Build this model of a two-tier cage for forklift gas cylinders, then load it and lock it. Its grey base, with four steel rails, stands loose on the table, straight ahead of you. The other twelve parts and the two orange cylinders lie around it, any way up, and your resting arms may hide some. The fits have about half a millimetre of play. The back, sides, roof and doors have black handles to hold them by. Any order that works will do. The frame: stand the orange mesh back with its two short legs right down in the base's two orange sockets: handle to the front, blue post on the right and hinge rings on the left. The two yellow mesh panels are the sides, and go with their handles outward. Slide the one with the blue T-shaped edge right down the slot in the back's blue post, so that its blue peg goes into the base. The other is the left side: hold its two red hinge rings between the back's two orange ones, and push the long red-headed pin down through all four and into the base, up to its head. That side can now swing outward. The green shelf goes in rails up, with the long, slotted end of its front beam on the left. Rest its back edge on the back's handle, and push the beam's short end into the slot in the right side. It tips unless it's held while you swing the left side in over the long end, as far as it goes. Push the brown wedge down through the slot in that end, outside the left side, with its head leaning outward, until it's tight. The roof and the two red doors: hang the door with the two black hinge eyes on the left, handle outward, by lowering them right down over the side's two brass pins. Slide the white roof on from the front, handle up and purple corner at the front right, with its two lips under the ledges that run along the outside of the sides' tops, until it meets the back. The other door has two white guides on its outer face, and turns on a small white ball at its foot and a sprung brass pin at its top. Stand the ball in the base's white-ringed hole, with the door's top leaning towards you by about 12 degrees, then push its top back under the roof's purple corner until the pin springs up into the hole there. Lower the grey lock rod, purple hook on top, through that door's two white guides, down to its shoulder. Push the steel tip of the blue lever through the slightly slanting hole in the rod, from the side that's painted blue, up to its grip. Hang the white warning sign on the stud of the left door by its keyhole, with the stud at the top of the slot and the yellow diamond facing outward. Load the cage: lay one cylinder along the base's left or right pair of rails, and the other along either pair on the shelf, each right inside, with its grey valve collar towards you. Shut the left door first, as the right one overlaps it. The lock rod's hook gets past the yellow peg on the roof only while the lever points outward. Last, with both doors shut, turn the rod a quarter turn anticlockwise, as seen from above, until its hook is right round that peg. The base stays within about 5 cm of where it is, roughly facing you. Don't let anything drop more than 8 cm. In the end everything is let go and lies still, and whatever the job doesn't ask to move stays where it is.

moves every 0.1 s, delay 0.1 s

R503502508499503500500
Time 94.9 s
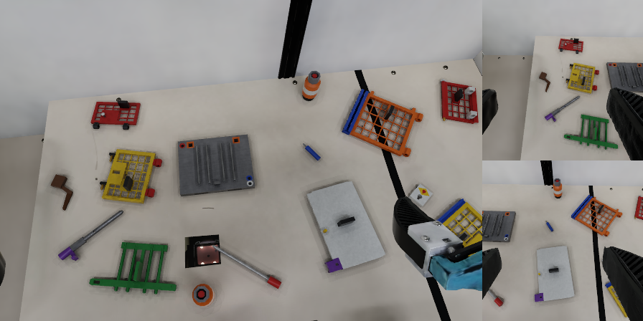C565 R555591282486566574598501518098 L418586266494562579599496510097

R506503515498505501500
R511507528497509501494
R514508538497512501494
R514507540497512501495
R516508541498513501492
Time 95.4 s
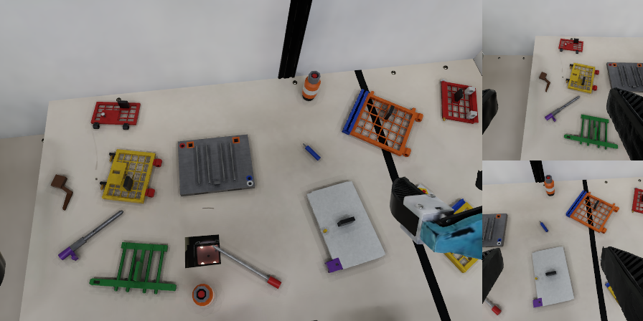C565 R558595290491570571600503509094 L418586266494562579599496510097

R517509541498512501493
R518510543498513501495
R514506531499510500500
R513507531500509499493
R515511534500510499493
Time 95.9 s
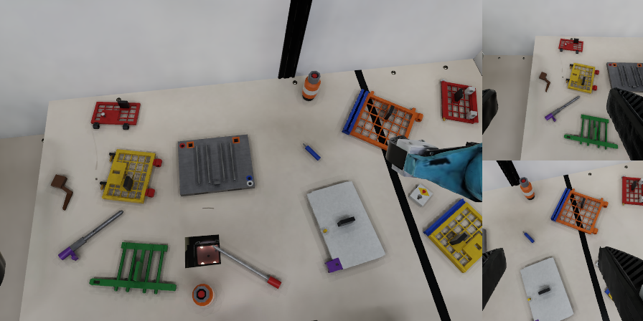C565 R563601305501575566600505493088 L418586266494562579599496510097

R516513539500511499495
R512509530500508499500
R512511529500508499493
R514513532500508499493
R516518537500510499495
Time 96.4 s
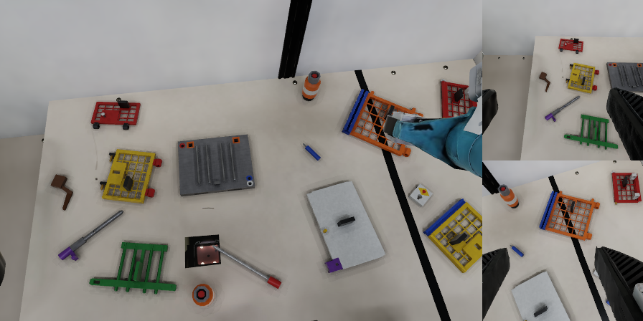C565 R567608316509577563598504481080 L418586266494562579599496510097

R513512528500507499500
R512514527501507499493
R512517529501507499494
R514522534500508499500
R511516526500506499500
